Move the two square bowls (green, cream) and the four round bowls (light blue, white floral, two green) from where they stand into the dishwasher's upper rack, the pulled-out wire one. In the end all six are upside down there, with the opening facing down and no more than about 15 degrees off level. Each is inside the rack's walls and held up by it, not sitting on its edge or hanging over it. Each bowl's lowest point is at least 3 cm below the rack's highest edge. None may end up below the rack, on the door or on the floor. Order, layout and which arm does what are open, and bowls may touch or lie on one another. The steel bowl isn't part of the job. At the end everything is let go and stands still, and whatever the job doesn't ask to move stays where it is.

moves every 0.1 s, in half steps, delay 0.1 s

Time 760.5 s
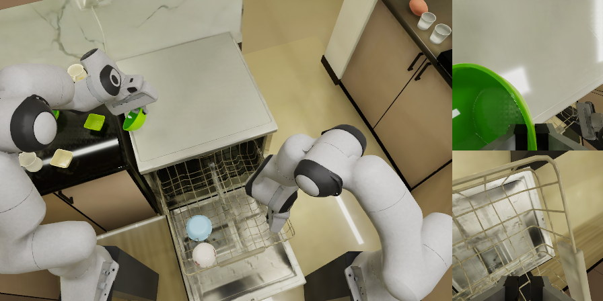C564 R544851346475589462492459409009e566696344 L428772422551583478586449505006e383655342

R523472475490510491500 L649482347490508432500
R516474477493504496500 L648484349492504432500
R514476479494500499500 L648486353495502435500
R511476480 L645486355497498435500
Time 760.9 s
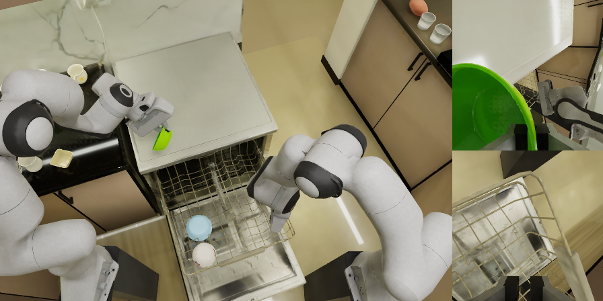C564 R545850345477589461486457411009e566695343 L452771402575560472564423506006e384653340

R511476480 L645488356501494438500
R511478480 L644490360502492441500
R511480482 L645496365503488445500
R507484489 L646500367505486448500
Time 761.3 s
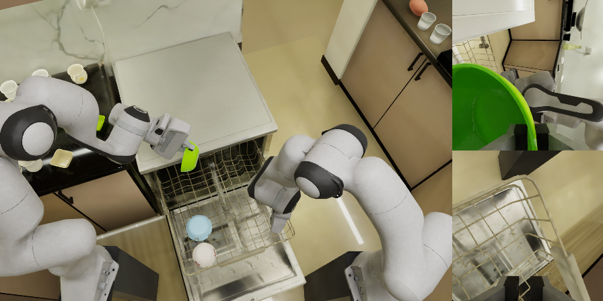C564 R546849344477589460487456411009e566694342 L475768382590536475539408507006e387654341

R503490495 L650526368505482454500
L652550369508480459500
L651600371510478469500
R500504502 L651644372510474476500
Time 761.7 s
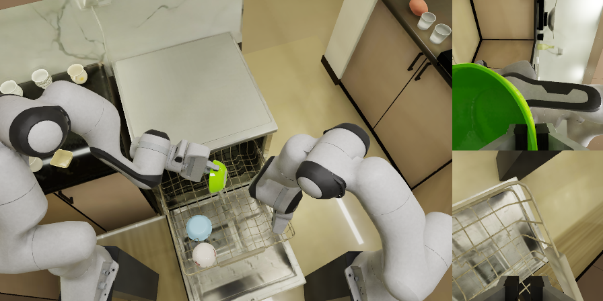C564 R547847343477588459487455411009e566692342 L498771362597517483518402505006e395663349

R500506502 L649686382510472484500
R500506500 L646718392511470490500
R498506500 L620736416510474494500
R498506500 L594742437509476498500e654722517
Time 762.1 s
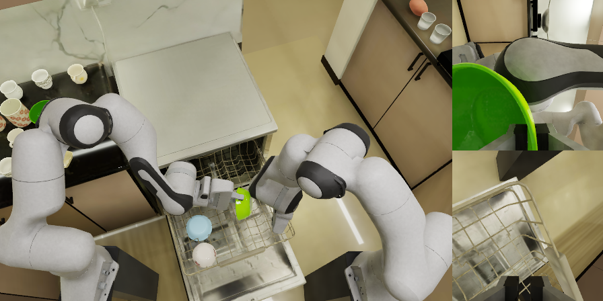C564 R547847343477588459487455411009e566691342 L519794344599511493511401503006e411686361

R498506500 L559740469506482499500e636702490
R498506501 L533734490508486500500
R496506501 L520720501508490500500
R496506501 L515712508506492499500e577674447
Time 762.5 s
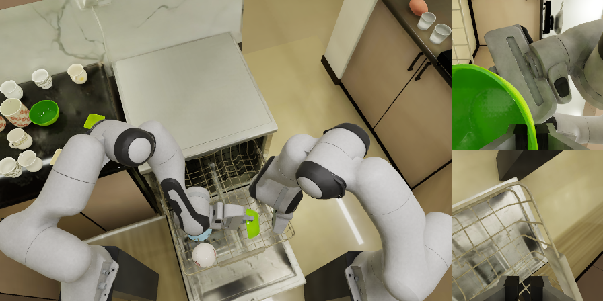C564 R547847343477588459487455411009e566692341 L525828339599512499512401503006e428714361

R483516496 L511688507507494498500e569656439
R471528493 L512668501505496495500
R452556484 L515630498503498495500
R441582479 L516600500501498494500e545588435
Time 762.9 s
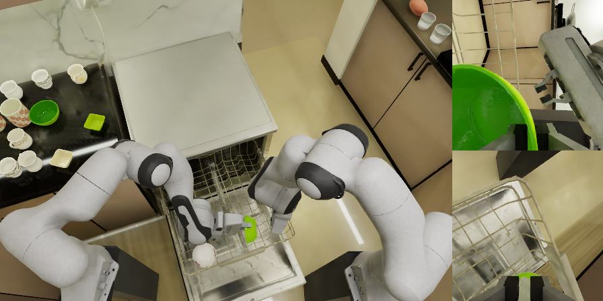C564 R544849342477588458488455412009e565695341 L524854339599513501513401501006e436733355

R447604483e473608508 L516572504501498494500e542562440
R458618488e477620511 L513554505
R476606498 L516534504
R488590505 L513520505
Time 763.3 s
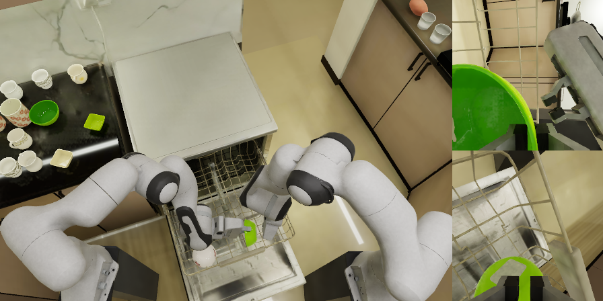C564 R538862338477587457488454412009e561705341 L525863339599512500512401501006e440742349

R493558511 L509510506503494497500e526506469
R493532513 L503512505e526502471
R493514513 L501512502
R493504513 L500512500
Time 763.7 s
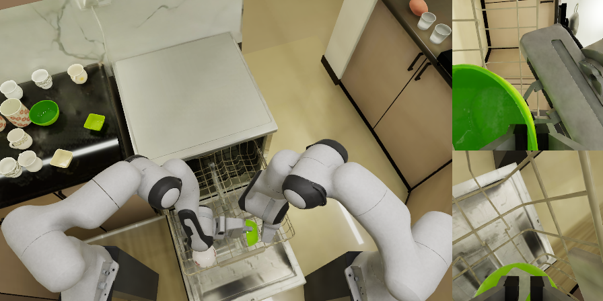C564 R538869338477587457487454412009e560713342 L526863339600510501510400501006e441744347

R495502511 L500512502
R496502507 L497512503
L498512501
L498512501
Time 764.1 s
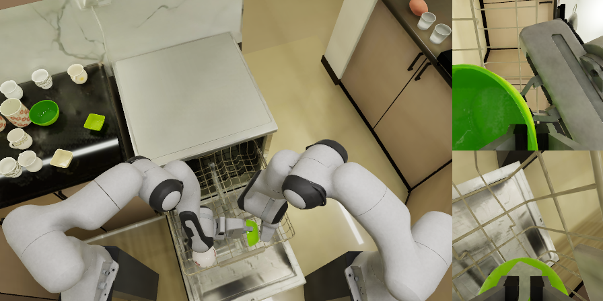C564 R537869340478588459487456411009e560714342 L527863339600509501509400501006e442744346

L498512501
L496510501
L496510501
L495510503
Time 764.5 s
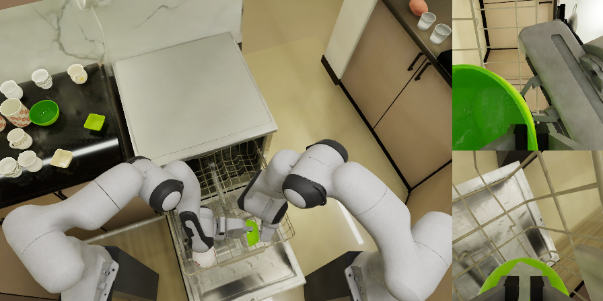C564 R537869340477588459486455412009e561714342 L527863339600509501509400501006e442744346

L495510503
L496510501
L496510501
L495510503
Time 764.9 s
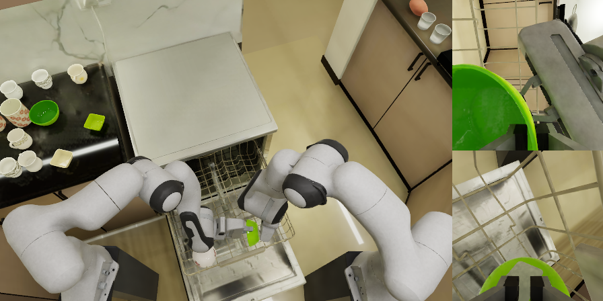C564 R537869340477588459487455412009e561714342 L527863339600509502509400501006e443744345

L495510503
R497500497 L495510503
R493500494 L495510503
R489500493 L495510503
R487500493 L495510503e520496478
R491502496 L496510501501500504533e520496478
R495502497 L496510501501500504533
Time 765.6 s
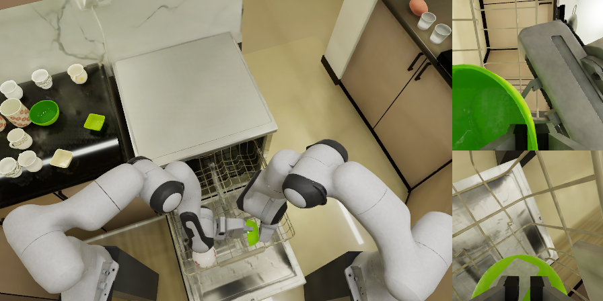C564 R535869339476588459487455412009e561714342 L527864340600509502509400501015e444743344

L498506500501500502524
L501498502
L505494503
L503494503
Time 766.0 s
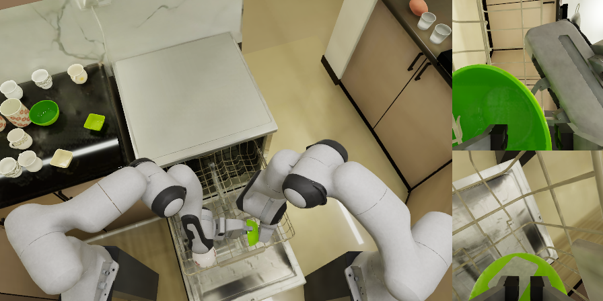C564 R535869339476588459487455412009e561714342 L526865340599511502511401500040e445744343

L502494500
L502494499499500504500
L500494498500500508500
L499490498499500529500
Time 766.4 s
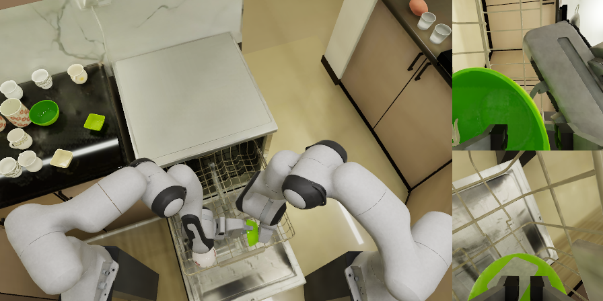C564 R535869338477588459488455411009e560714342 L526865340599511503511401500040e446742342

L495488497499502547500e533412490
R503500503 L479484495495502561500e535390492
L465478493492502566500
L442480492474492553500
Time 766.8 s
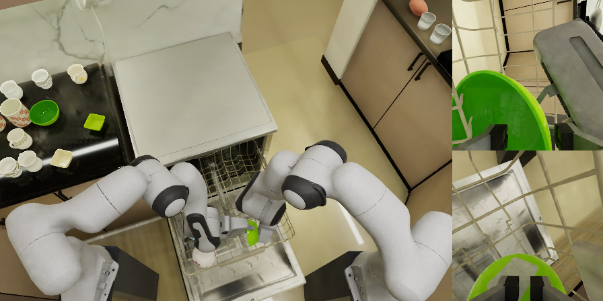C564 R535869338477588459488456411009e560714342 L526866340594535503535406502040e448735342

L425484494457482541500
L423498493428464525500
L430512493405448516500
R496498499 L448526493388436510500
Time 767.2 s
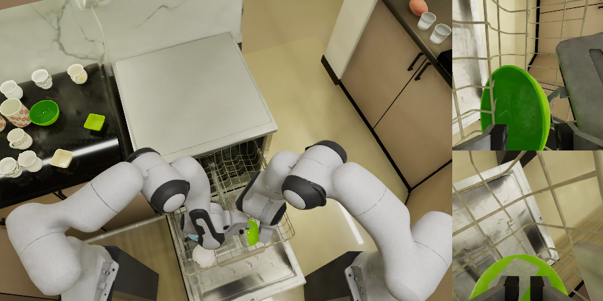C564 R535869339477588459487456411009e560714342 L517866340585552503546422543040e447728345

R496498499 L463536493381430506500
R486498499 L475546492380426503500
R477496501 L481554493380424503500
R465496500 L489554495397434501500
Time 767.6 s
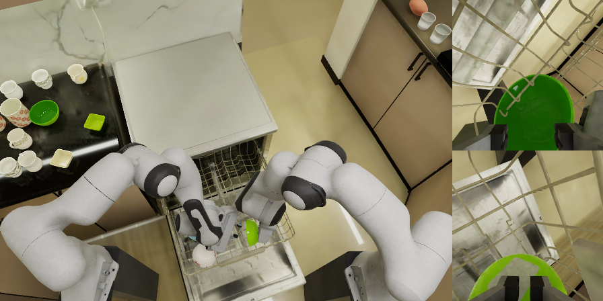C564 R534869338477588459486456411009e559714341 L512870339583556503524460589040e440732352

R457496500 L495550497411444501500e459568517
R461496499 L500536498440462500500e484544500
R467496500 L505524497461478499500
R482498500 L508512494480492499500
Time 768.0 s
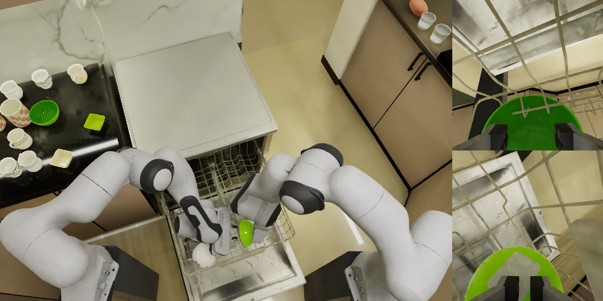C564 R528868338476589461486457411009e558714339 L510876339582557504498496600040e435739355

R491500502 L507508496490500500500e515502487
L501510496e518498484
L495512497
R506492501 L484518496501506506500
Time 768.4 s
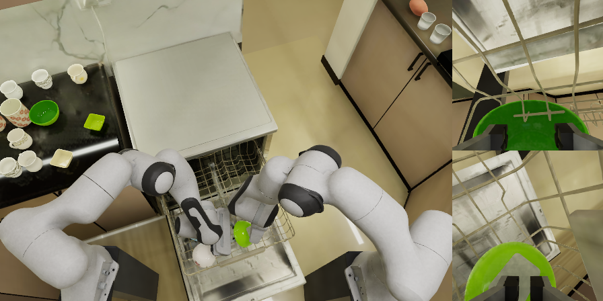C564 R526868338477589461485457411009e557714337 L510877339581558503496501600040e436740353

R508482500 L474524498501504513500
R516458500 L465530500500504527500e532492471
R523436498 L459536500500502541500e545490460
R533408498 L467530498499504545500
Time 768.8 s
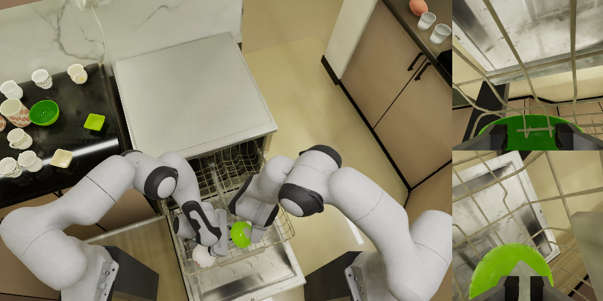C564 R527867339477589461486457411009e557712338 L504882339575566503496500600040e440740350

R538386497 L478518497498504541500
R540382497 L482498498500504527500
R540386496495498503500 L477486502500504516500e525468483
R535406492495498503500 L468464504500502510500e515446499
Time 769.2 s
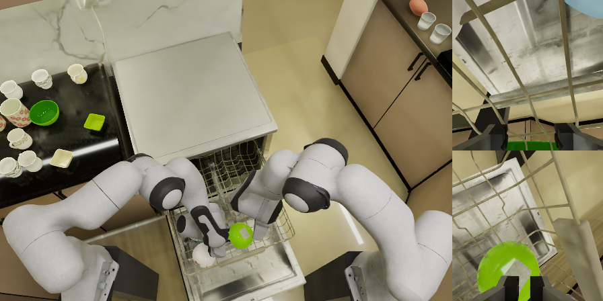C564 R531855340477589461485457411009e559702338 L502884338564577502497500600040e445737345

R531428489495496503500 L458444502500502508500
R525450490495496503500 L465404500
R521466489495496503500 L474368498500504502500
R516474492495496503500 L480326497499512494500
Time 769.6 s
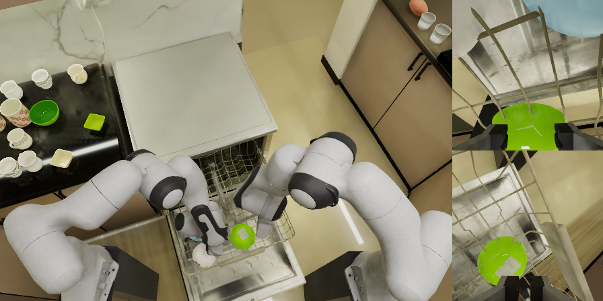C564 R532850339477589461485457411009e561696337 L499877338561579502497500600040e446727346

R514478493497496503500 L483296496499518487500e467304527
R514478495 L479276495497530479500e438294532
R512478495 L473268493495540470500
R509480496 L446266503497544468500
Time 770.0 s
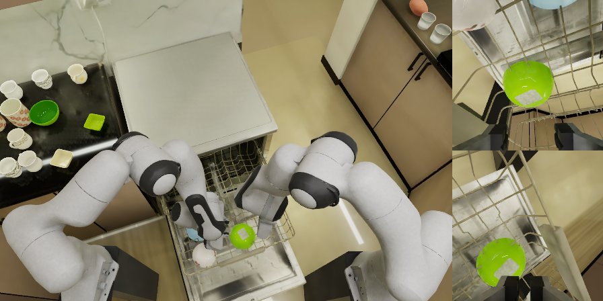C564 R534849339477589460485456411009e562694337 L501846340568573493510501600040e439701349

R507484498 L420270517503544470500
R502490499 L378274542512542476500
R499496496 L347274559519542480500
R497500495 L324274572526540486500
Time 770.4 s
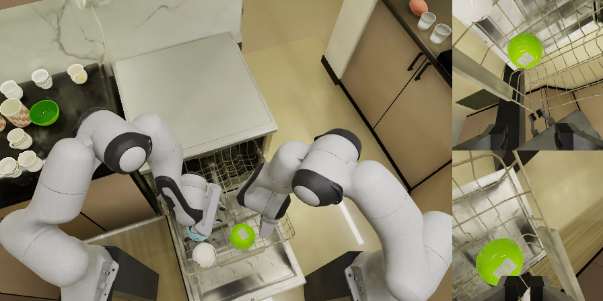C564 R534846339477588459487456411009e563693338 L491820348574565484526494596040e424678349

R497504497 L310274577531536491500
R498504500 L304286575535532498500
R500506502 L303300573538528503500
R500506502 L303344571534526511500
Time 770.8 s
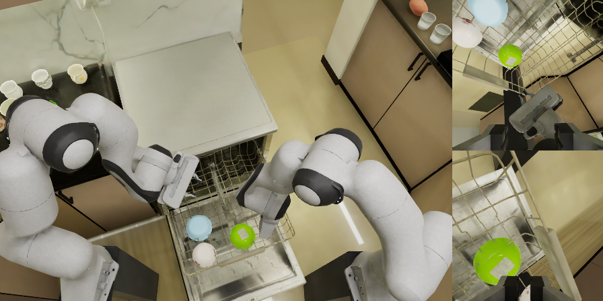C564 R534846338477588459488455411009e563692338 L466790365574565484539477589040e404653335

R500506502 L308384570530522513500
R500506502 L312434571522520518500
R500506502 L316474576516518520500
R500506502 L320498579513520524500
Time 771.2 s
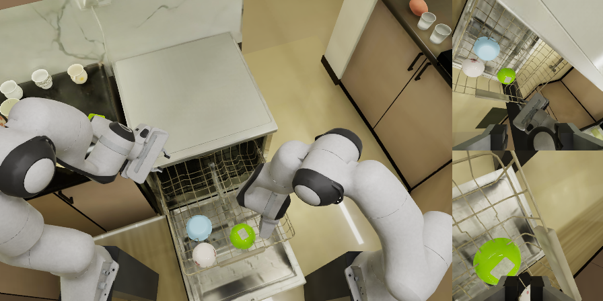C564 R534846338477588459488455411009e563692338 L435774381567573489549468581040e392643319

R500506502 L324510586508520527500
R500506502 L328514596507522529500
R500506502 L331516602507524529500
R500504502 L332522605507526531500
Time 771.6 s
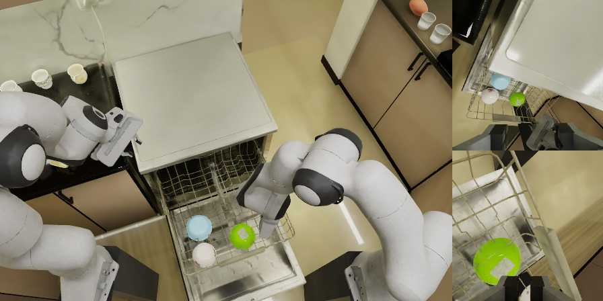C564 R534846338477588459488455411009e563692338 L413773394556582489559470575040e387643321

R499504504 L332524607506528534500
R499504504 L331526609505530536500
R497502503 L329526610505530538500
R500502502 L329526610504532540500
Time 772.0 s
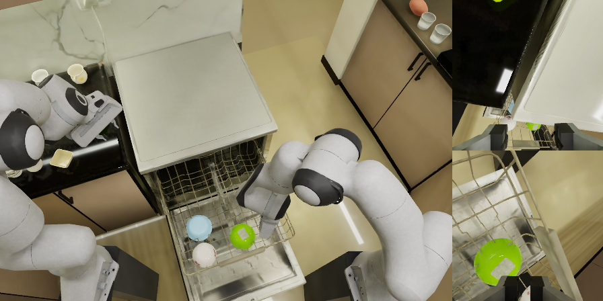C564 R534847338477588459488455411009e563693338 L388773410539591489571477566040e383647329

L326528612506532543500
L324528613505534547500
L321528615504536550500
L321528616503538556500
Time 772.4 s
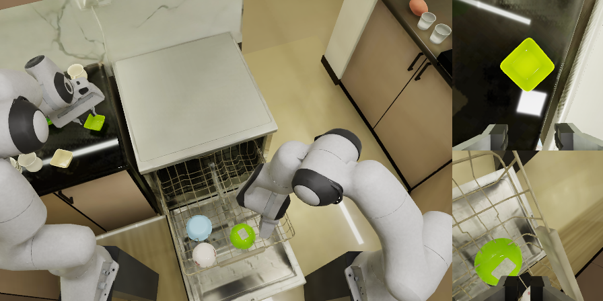C564 R534847338477588459488456411009e563693338 L363774425517598490583491555040e380652339

L320528618501540562500
L336540612497540563500
L353552604495538561500
L391558582494530548500e496588582
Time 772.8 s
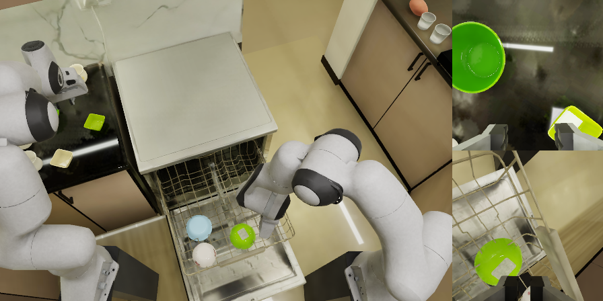C564 R534847338477588459488456411009e563693338 L337776441484598490590518539040e379662350

L419560560495522538500e492576566
L447546538496516524500
L461530523497510514500
L468518513498508510500
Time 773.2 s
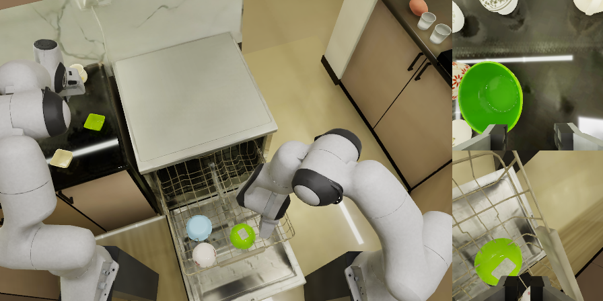C564 R534847338477588459488456411009e563693338 L332781447474596489590528533040e380669357

L471510507498506508500
L472510503499506506500
L475512500499506506500
L479512501499504504500
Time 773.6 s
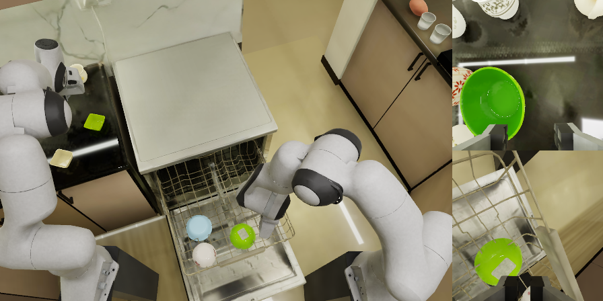C564 R534847338477588459487456411009e563693338 L330781447472595490590530532040e379670358

L487512501
L497508503
L503504505
L505500503
